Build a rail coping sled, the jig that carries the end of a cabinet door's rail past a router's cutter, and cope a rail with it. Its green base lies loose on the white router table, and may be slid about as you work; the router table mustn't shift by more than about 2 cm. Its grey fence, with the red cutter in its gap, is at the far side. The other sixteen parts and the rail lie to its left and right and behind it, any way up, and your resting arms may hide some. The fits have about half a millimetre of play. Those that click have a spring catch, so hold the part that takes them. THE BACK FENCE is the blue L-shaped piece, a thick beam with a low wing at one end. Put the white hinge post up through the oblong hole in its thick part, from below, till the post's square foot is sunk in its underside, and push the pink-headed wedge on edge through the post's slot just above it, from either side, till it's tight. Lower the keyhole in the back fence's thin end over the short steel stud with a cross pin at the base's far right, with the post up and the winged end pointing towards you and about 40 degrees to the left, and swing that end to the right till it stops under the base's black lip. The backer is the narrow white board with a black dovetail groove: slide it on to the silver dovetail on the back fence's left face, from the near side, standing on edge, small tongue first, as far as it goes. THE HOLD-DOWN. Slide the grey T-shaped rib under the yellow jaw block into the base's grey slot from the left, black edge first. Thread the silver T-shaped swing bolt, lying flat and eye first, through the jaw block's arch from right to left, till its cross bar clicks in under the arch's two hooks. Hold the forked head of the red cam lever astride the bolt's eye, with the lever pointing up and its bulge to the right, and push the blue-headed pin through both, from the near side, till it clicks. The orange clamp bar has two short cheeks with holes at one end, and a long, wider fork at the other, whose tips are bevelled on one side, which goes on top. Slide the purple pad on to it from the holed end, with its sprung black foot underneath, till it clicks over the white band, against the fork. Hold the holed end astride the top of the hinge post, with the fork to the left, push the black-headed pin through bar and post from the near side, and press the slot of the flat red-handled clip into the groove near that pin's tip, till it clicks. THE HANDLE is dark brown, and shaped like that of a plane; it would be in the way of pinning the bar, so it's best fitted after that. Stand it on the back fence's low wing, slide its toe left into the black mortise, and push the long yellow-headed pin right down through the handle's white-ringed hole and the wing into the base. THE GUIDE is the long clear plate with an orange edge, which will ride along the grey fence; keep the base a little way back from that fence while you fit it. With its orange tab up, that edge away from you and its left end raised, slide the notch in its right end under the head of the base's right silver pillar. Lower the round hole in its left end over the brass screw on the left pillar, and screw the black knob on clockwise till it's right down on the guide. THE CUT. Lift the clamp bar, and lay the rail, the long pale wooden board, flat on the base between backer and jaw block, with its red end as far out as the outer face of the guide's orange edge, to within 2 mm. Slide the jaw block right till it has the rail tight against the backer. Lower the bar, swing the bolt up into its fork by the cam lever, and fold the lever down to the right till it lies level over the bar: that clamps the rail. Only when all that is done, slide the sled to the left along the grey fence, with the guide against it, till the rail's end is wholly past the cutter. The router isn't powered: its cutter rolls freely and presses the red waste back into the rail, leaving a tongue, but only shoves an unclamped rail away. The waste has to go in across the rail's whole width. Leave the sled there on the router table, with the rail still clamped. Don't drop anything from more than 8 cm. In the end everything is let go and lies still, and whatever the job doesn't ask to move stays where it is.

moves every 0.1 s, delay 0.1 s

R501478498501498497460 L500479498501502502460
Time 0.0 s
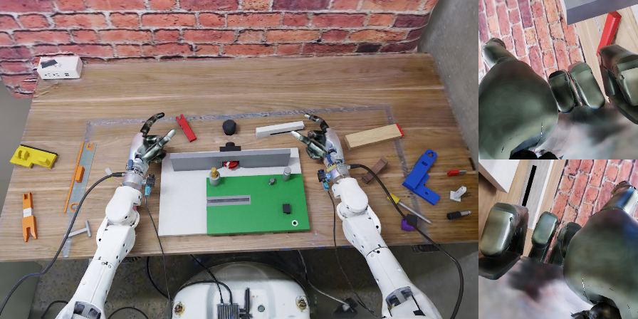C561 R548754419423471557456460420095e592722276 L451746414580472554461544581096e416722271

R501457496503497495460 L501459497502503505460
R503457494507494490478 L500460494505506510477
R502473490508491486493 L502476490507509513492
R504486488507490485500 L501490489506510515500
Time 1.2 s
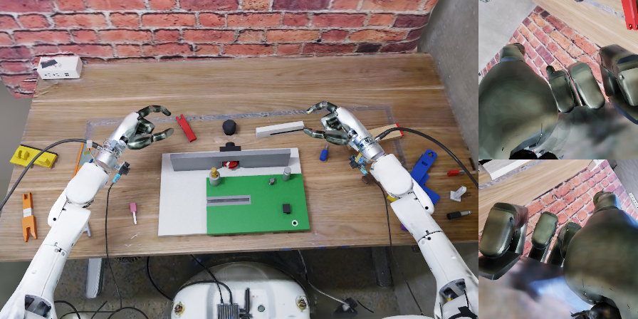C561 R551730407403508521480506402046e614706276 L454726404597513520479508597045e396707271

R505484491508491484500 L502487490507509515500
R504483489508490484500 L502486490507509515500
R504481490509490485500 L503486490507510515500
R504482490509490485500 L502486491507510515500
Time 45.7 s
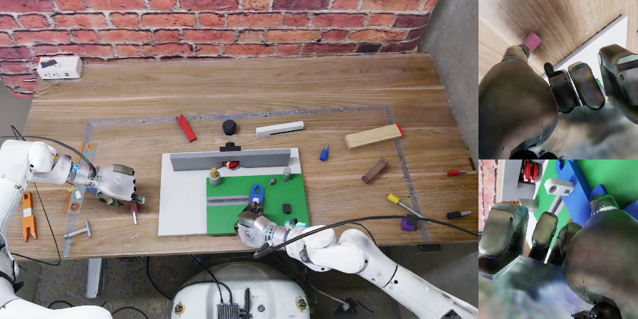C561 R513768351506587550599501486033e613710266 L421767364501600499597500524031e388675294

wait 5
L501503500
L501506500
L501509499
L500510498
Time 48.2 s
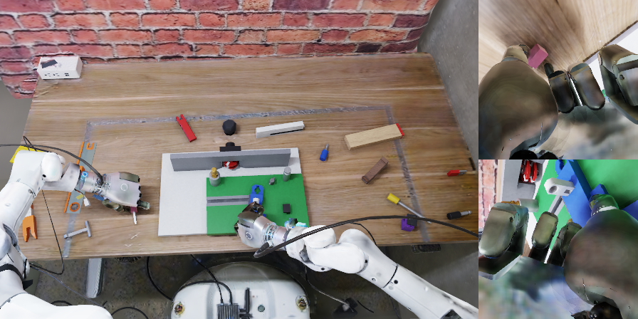C561 R513768351506587550599501486033e613710266 L422779364501600500597499522031e391678298

L498503500
L500503500
L500500500
hold
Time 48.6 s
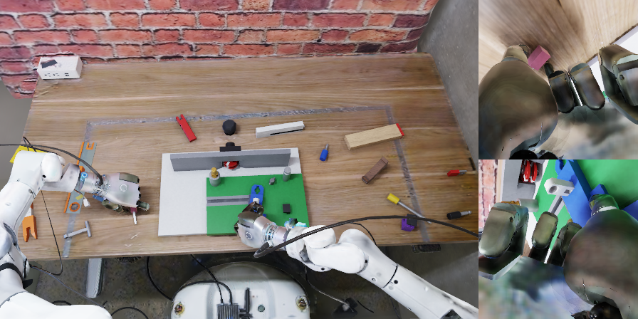C561 R513768351506587550599501486033e613710266 L422780364501600499597499523031e391677298

hold
hold
L500501500500500500492
L500501500500500500492
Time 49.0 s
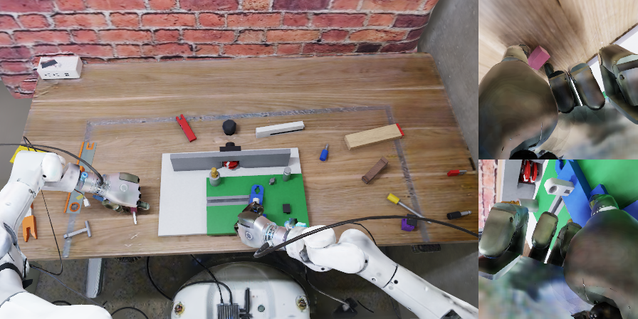C561 R513768351506587550599501486033e613710266 L422780364501600500597499523029e391677298

hold
hold
hold
hold
L500501499500500500477
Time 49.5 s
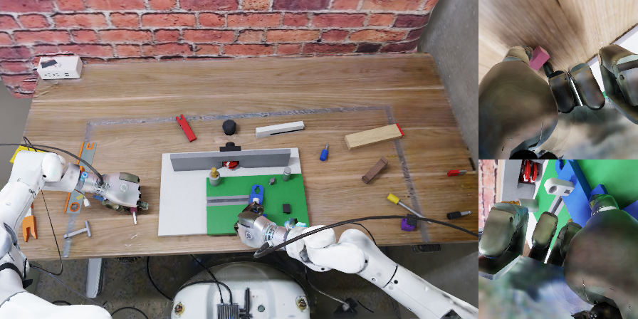C561 R513768351506587550599501486033e613710266 L422780364501600500597499523024e391677298

L500503499500500500477
L500503499500500500492
L499502499500500500492
L499502499500500500493
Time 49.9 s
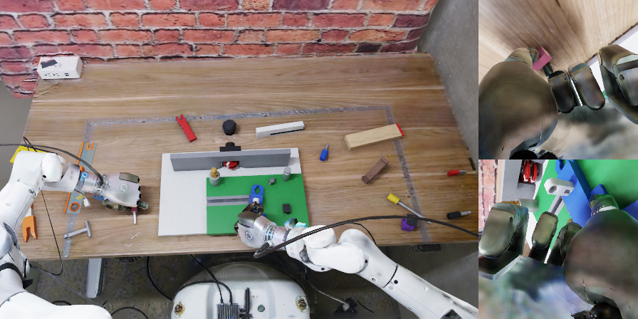C561 R513768351506587550599501486033e613710266 L422780364501600500597499523011e391677298

L499503499
L499503499
L499502499
L499502499
